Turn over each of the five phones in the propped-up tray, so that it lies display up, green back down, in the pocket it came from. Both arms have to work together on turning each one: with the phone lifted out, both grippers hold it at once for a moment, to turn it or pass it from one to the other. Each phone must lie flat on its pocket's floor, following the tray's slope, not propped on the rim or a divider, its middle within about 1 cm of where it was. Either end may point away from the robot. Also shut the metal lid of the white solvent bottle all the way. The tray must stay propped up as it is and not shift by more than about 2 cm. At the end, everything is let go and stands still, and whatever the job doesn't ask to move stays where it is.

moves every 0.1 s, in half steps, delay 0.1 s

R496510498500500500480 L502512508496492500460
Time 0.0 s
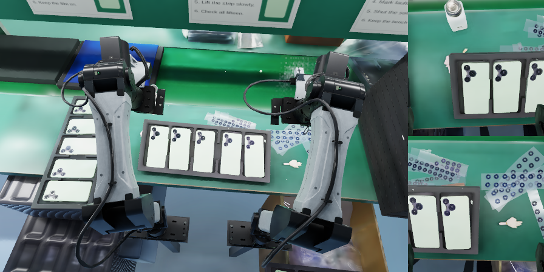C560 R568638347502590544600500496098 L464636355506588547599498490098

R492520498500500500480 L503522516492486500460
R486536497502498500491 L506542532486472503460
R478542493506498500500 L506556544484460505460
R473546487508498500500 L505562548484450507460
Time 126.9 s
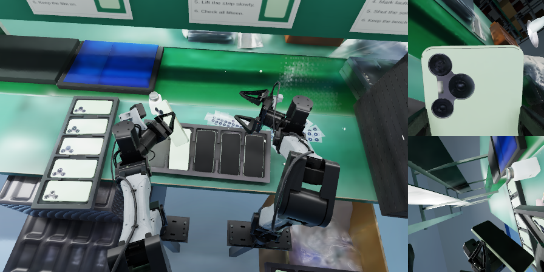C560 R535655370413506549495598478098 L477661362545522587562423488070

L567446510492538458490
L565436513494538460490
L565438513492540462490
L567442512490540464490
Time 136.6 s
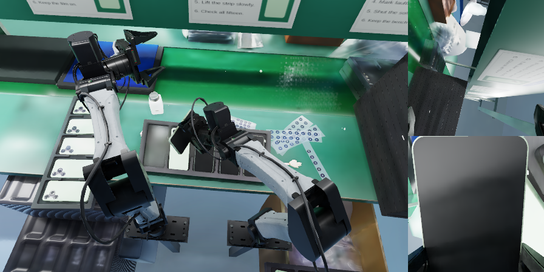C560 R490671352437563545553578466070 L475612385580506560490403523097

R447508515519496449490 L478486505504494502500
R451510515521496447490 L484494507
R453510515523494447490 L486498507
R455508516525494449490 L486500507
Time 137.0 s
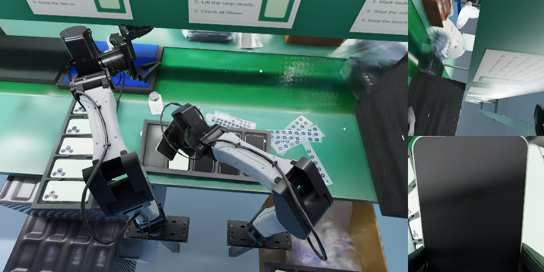C560 R480676350453577544574561472070 L473609385579505561491403520097

R461508518525494449490 L486500507
R465508518525494449490 L486500507
R467508518527494448490 L488500505
R469508518529494448490 L494498502
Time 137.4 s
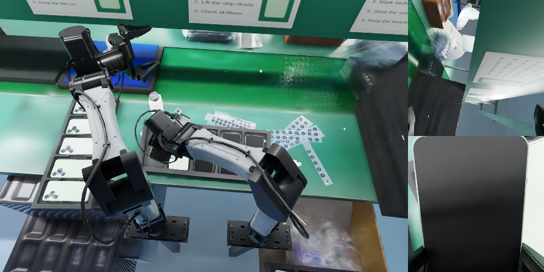C560 R474681349472584547589541480070 L472609385578505562490403520097

R475508519529492448490 L496498502
R481508519529492448490
R485514521524494457490
R485516521520496467490
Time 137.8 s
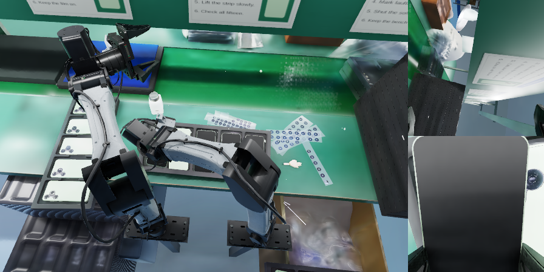C560 R469686348491585553598518488070 L472609385578505562490403520097

R491510519515498477490
R491506519511498483490
R487502519509500487490
R485504517507500490490
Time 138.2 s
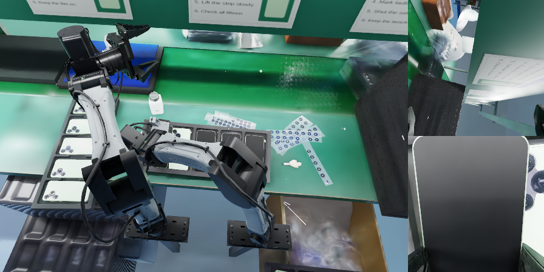C560 R468690349498583555599509490070 L472609386578505563490403520097

R487506515507498490490
R489506513507498490490
R487504515508498492490
R483504515508498492490
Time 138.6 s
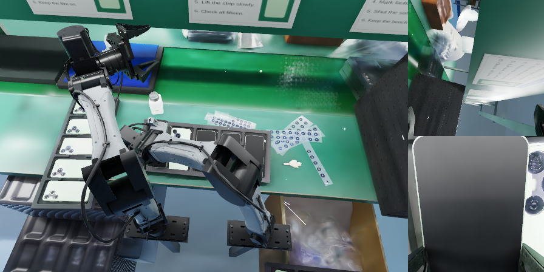C560 R467692350500584555599506490070 L472609386578505563490403520097

R487500513508498492490
R489496513508500494490
R491494511506500494490
R491496511506498494490
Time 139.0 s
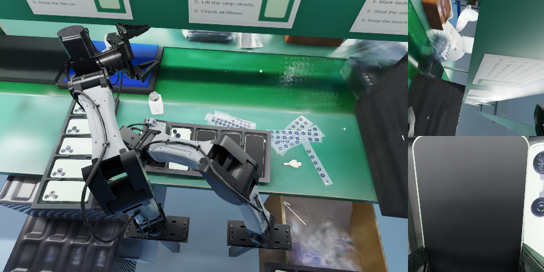C560 R466693351501583555599505490070 L472609386578505563490403520097

R493496510506498496490
R492496508506498496490
R494496508506500496490
R496496506506500496490
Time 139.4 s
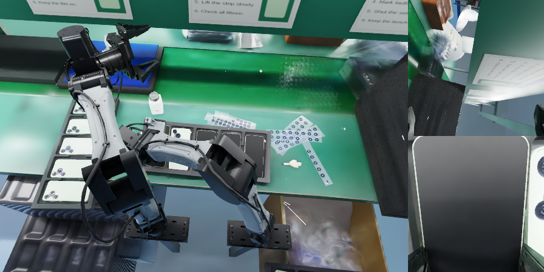C560 R465693351502583556599504491070 L472609386578505563490403520097

R500496502
hold
hold
hold
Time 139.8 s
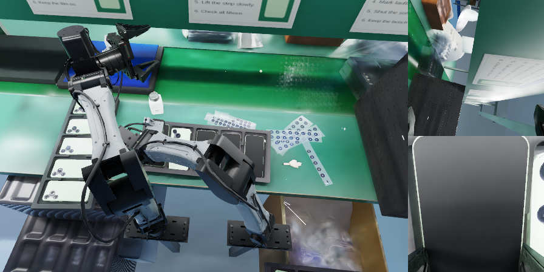C560 R465692352503582558600503491070 L472609386578505563490403520097

hold
hold
R494500498
R490502495
R490510495
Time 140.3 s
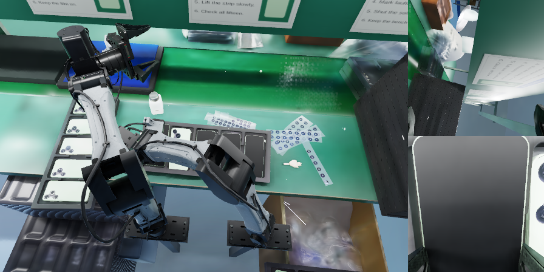C560 R465692352503582558600503491070 L472609386578505563490403520097

R496518496496500498490
R500520500
R502518502
R502516502
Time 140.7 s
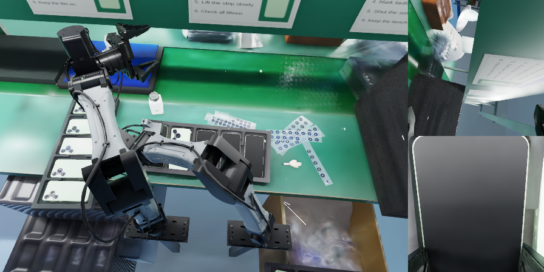C560 R464694351504582557600501492070 L472609386578505563490403520097

R502516502498502500490
R502516500
R502514502
R502510502
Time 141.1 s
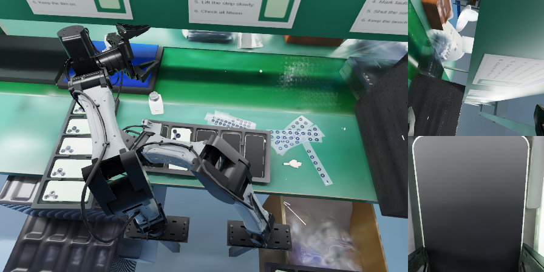C560 R464695351504582557600500492070 L472609386578505563490403520097

R502508502
R500508502
R502508502
R502508500
R504506500
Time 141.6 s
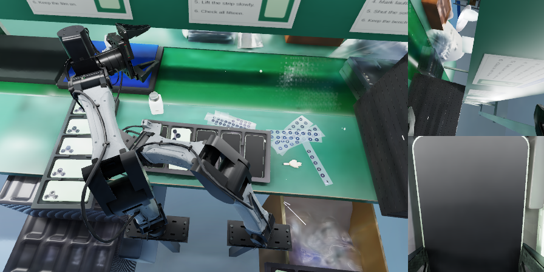C560 R464695351504582557600501492070 L472609386578505563490403520097

R504506498
R504506498
R504506498
R504506496
R504506496
R502504498
hold
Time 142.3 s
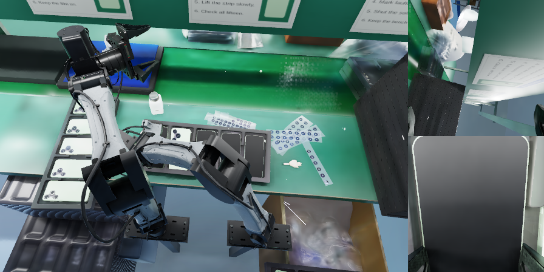C560 R464696351504582557600501492070 L472609386578505563490403520097

hold
hold
R500500500498500500514
R500500500500500500507
hold
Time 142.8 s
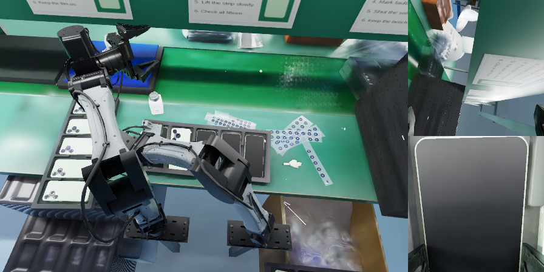C560 R464696351504582557600501492076 L472609386578505563490403520097

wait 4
R500496500
R500490500
R500480500502500504500
R500468500502500506500
R500456500505500510500
R498444500507500512500
R508440496507498512510
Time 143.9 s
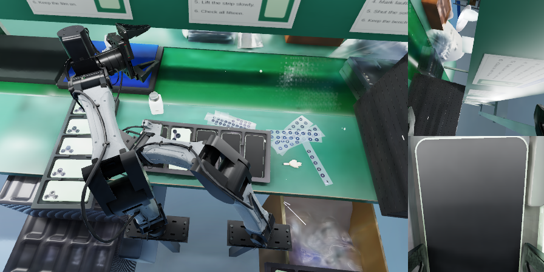C560 R464695351503582557600502492077 L472609386578505563490403520097

R518444493507496510510
R541452488504496506505
R557458485504496504500
R571462484504496502500
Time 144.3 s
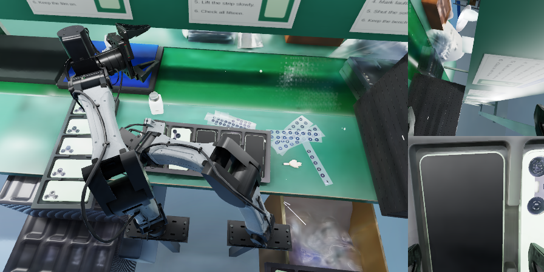C560 R467690349500581558600505492086 L472609386578505563490403520097

R578464490
R580470492
R574478492
R556482493502496500500
